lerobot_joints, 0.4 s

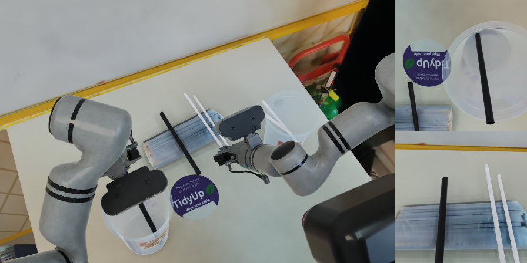R joints 79 100 -164 -85 -146 -66 -75, 438 -34 75, 61 6 -79, 9 -100 0, 5. L joints -54 -85 84 94 125 116 -43, 410 212 237, 30 -8 -95, -4 99 -10, 19. Camera 7 233 973, 48 -22 -85, -41 -91 0
{"right_j1.pos": 79.1, "right_j2.pos": 99.6, "right_j3.pos": -164.4, "right_j4.pos": -85.3, "right_j5.pos": -146.3, "right_j6.pos": -65.5, "right_j7.pos": -75.3, "right_grip.pos": 8, "left_j1.pos": -53.7, "left_j2.pos": -85.3, "left_j3.pos": 83.8, "left_j4.pos": 93.8, "left_j5.pos": 124.7, "left_j6.pos": 115.7, "left_j7.pos": -43.4, "left_grip.pos": 29}

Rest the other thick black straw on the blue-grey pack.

{"right_j1.pos": 72.9, "right_j2.pos": 104.0, "right_j3.pos": -161.5, "right_j4.pos": -81.1, "right_j5.pos": -152.1, "right_j6.pos": -65.6, "right_j7.pos": -79.3, "right_grip.pos": 3, "left_j1.pos": -46.8, "left_j2.pos": -86.1, "left_j3.pos": 91.0, "left_j4.pos": 100.4, "left_j5.pos": 124.4, "left_j6.pos": 109.3, "left_j7.pos": -47.8, "left_grip.pos": 32}
